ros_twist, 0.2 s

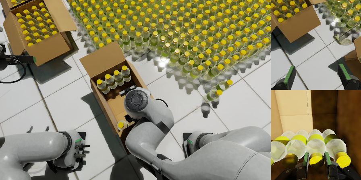R 154 -33 172, 1 0 -100, 49 -87 0, 37. L 349 446 403, 48 1 -88, 1 -100 0, 91. Camera 59 -45 929, 28 4 -96, 1 -100 -4

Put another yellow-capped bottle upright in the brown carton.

right_twist: {linear: {x: 0.030, y: -0.002, z: 0.147}, angular: {x: 0.00, y: 0.01, z: -0.02}}
right_gripper: {position: 0.038}
left_twist: {linear: {x: 0.000, y: 0.000, z: 0.000}, angular: {x: 0.00, y: 0.00, z: 0.00}}
left_gripper: {position: 0.091}
